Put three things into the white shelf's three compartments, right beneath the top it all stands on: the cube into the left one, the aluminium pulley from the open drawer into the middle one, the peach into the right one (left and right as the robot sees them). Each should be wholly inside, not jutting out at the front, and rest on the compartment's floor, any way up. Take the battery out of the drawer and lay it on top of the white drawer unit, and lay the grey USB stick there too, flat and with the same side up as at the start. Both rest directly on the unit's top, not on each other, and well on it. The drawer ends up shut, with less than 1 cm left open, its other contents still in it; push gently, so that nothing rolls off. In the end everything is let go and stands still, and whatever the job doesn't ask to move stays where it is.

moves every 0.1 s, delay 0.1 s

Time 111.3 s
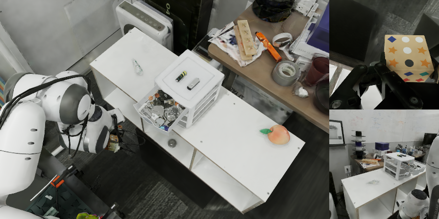C562 R441823389506597522403501525058e427662342

R511500561519501496490
R511497561517501496490
R512495560516501496490
R511494559515502497490
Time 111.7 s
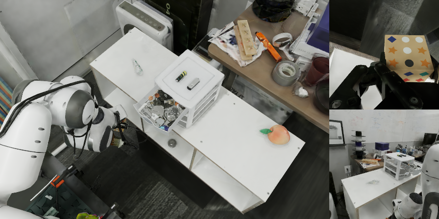C562 R445826403510593534403501525058e427671344

R511494558514502497490
R511495556513502497490
R510495555512501498490
R507495543510501498490
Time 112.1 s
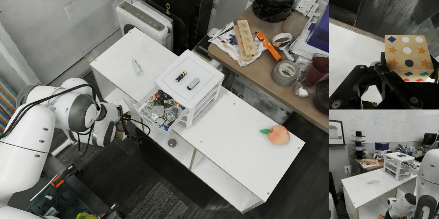C562 R448826415512590542403501525058e427677344

R507495540509501499490
R507495537508501499490
R507494536508502499490
R506493531507502499490
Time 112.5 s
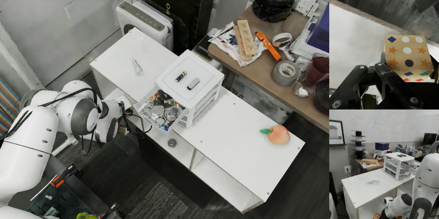C562 R450827423513587547403501525058e427683344

R506494527506502499490
R505495524505502500490
R505495523505502500490
R504495522505502500490
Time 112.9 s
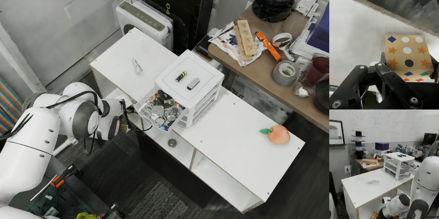C562 R451828428514586549403501525058e426687343

R504494519504502500490
R504495518504502500490
R504496517504502500490
R504496516503502500490
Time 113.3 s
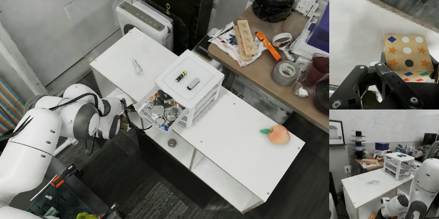C562 R451829430514585550403501525058e426689343

R503496513503502500490
R503496510503502500490
R502496508502502500490
R502496507
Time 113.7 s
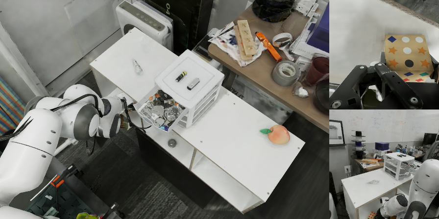C562 R452829432514585551403501525058e426690343

R502496507
R502496507
R501496507
R501496506
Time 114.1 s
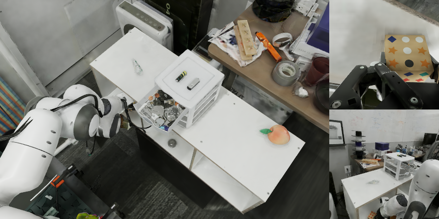C562 R452829432514585551403501526058e426690343

R501496505
R500496504
R500497503
R500497502
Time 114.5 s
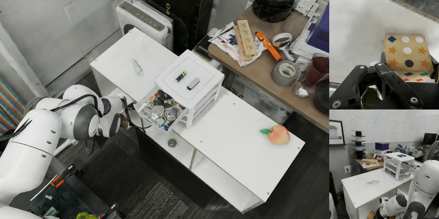C562 R452829433515584552404501527058e426691343

R501497501
R501498500
hold
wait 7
R500499500501500501529
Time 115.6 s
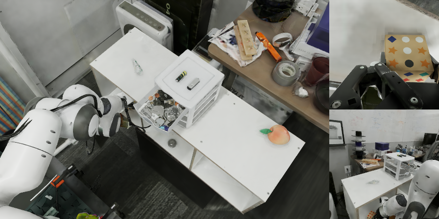C562 R452829433515584552404501527058e426691343

R500499499500500501529
R500499499500500501529
R499500498500500501522
R499500498500500501512
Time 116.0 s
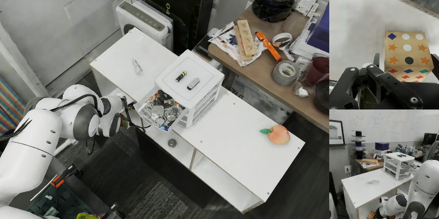C562 R453828434515584552404501527084e426691343

R499500498
R498501498
R498500498
R498500499
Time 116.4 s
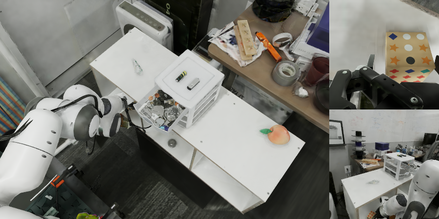C562 R453828433515584552404500528088e426691343

hold
hold
hold
hold
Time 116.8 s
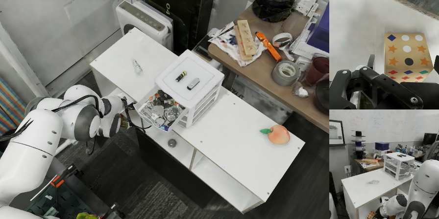C562 R452828433515584552404500527088e427691343

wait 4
R498499491499499500500
R496497483498499500500
R494495474497500500500
R492493469496500500500
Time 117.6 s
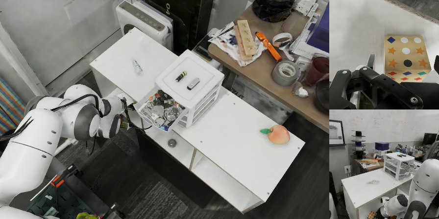C562 R451828430514584552404500527088e427688343

R491492463494500501500
R489492460493500501500
R488492456491500501500
R487493453490499502500
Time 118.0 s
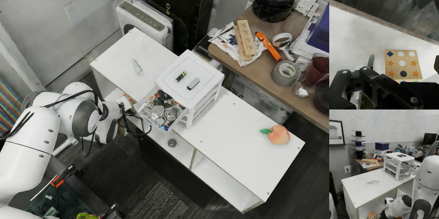C562 R449828421513587548404499527088e427683344

R487494451489499502500
R488495450488499502500
R489495450487500502491
R489496450486500502491
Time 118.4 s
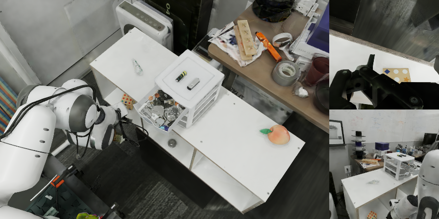C562 R444827405510592538404499527085e427674344

R490493451484500503486
R491490452483500503492
R495474456486500502483
R499458458490500501489
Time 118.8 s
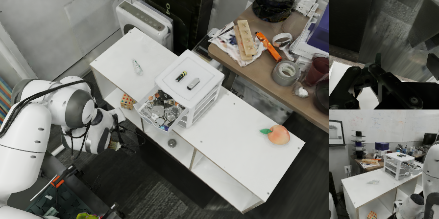C562 R440826391506597525404499527068e427665343

R504441466494500500483
R510428471496501499491
R514420476498501499483
R516416478498501498490
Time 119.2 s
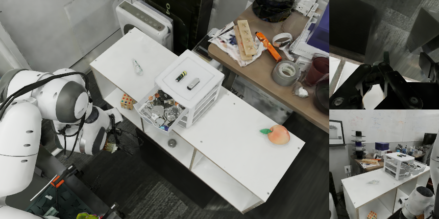C562 R440809384506597523404499528048e427648338

R514416475498502499482
R512417473498504499490
R508419469496507500482
R505420467495510501490
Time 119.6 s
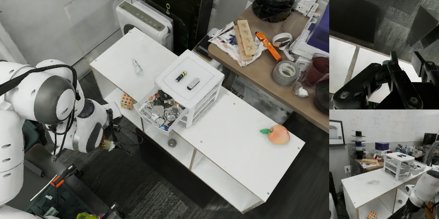C562 R442787377507597522405500530028e425627325

R504421465495514502481
R504420464495517503489
R512422465495519503483
R518423467496519503492
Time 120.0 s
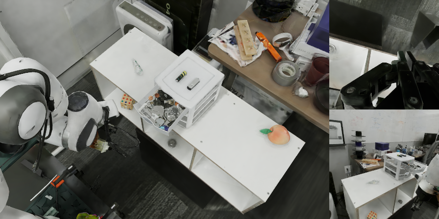C562 R443769367507599516408500539007e421610309

R529427472498518502493
R537431477499516502500
R542442483500513501500
R543450488501511501500
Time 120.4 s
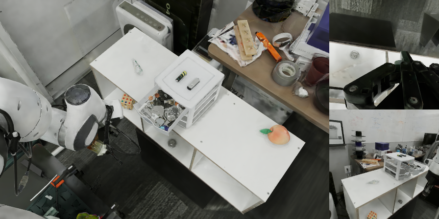C562 R452750357507599510415500552000e417598285

R544459493501510500500
R545465495500509500500
R545468498500508500500
R545471501500506499500
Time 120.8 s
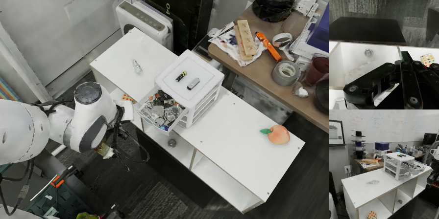C562 R463739351507599510421499561000e416596271

R540474504500505499500
R541474503500505499500
R543473502499505499500
R540475503499504499500
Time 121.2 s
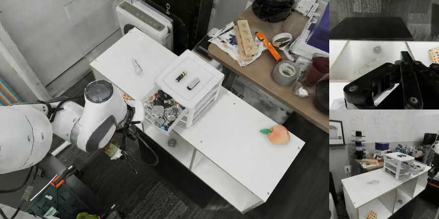C562 R471734349507599509424500565000e416596267

R535478504500503499500
R526483506
R520487507
R516489508
